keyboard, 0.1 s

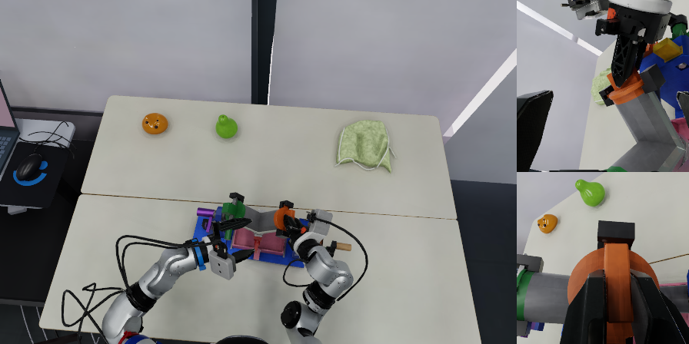R 80 901 345, -35 41 84, 77 63 1, 13. L -19 836 273, 91 18 37, 6 83 -55, 81. Camera 1109, 0 88 47, 100 0 0

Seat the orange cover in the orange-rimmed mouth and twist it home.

R> a1 e1 x13
